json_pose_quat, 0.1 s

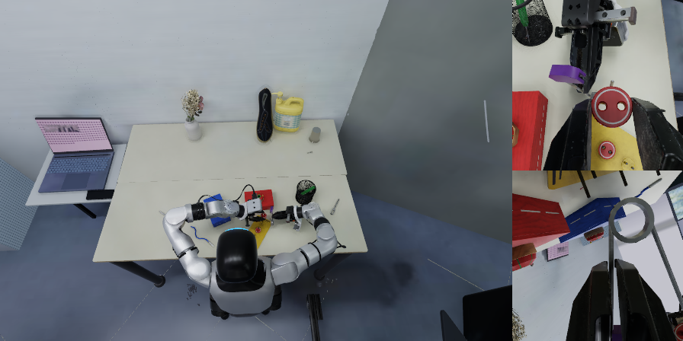R 273 -138 92, 7 92 -39, -91 22 35, 2. L 241 -82 179, 6 -78 -63, -100 -5 -4, 25. Camera -195 -49 1213, 54 -1 -84, -5 -100 -1
{"right": {"position": [0.273, -0.138, 0.092], "rotation": [0.326, -0.434, 0.711, 0.448], "gripper": 0.002}, "left": {"position": [0.241, -0.082, 0.179], "rotation": [0.286, 0.647, -0.629, 0.323], "gripper": 0.025}}

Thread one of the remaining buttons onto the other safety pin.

{"right": {"position": [0.276, -0.136, 0.095], "rotation": [0.331, -0.437, 0.706, 0.448], "gripper": 0.000}, "left": {"gripper": 0.000}}
